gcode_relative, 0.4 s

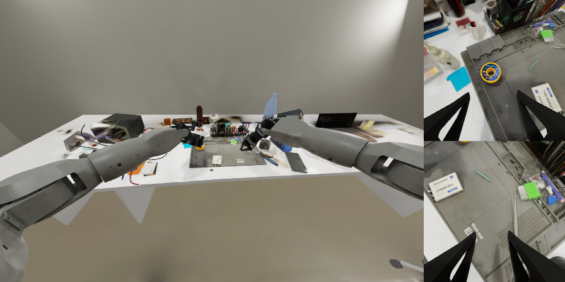R 767 -138 76, 28 43 -86, 84 -54 0, 52. L 786 155 95, 62 -25 -74, -38 -93 -1, 80. Base. Camera 152 61 557, 81 0 -58, 0 -100 1

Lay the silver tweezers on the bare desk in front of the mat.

T1 G91 G1 X0.0 Y0.0 Z0.0 A0.0 B0.0 C0.0 S51.5
M100 (base) 18.0 -7.0 0.0
